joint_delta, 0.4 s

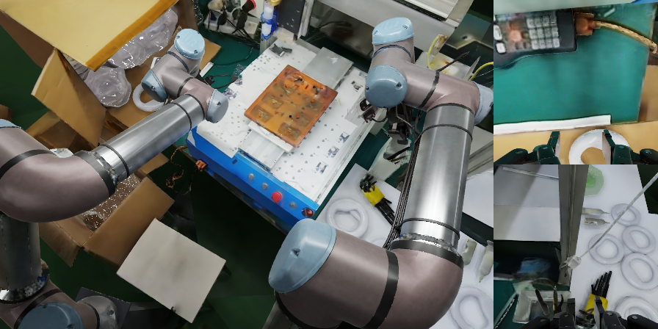R joints 83 -55 56 -81 -121 -81, 692 -396 274, -21 -48 -85, -96 25 9, 23. L joints 72 -54 76 -114 -69 -81, 760 306 134, 16 34 -93, -90 43 1, 49. Camera 186 -100 994, 39 11 -91, 28 -96 0

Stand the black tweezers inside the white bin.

done
